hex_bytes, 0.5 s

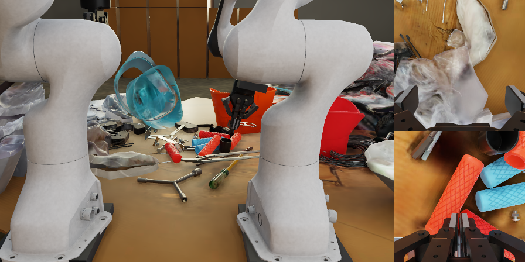R 128 337 1215, -22 97 -1, -96 -22 -17, 3. L -257 86 1013, -1 100 2, -3 2 -100, 85. Camera 408, 0 29 96, 100 0 0

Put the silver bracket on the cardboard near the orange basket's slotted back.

78A5FE85F7447A7A54FFA800800800800800800002
